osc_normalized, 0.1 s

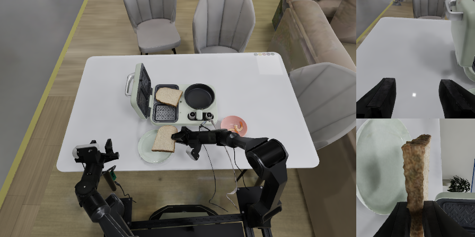R 299 46 106, 16 90 -41, 15 39 91, 10. L 226 334 218, 92 9 -37, 10 -100 -1, 44. Camera -84 15 957, 50 2 -87, 1 -100 -2

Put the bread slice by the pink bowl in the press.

[0.067, 0.012, 0.053, -0.062, 0.024, -0.166, 0.95, 0.000, 0.000, 0.000, 0.000, 0.000, 0.000, -0.02]
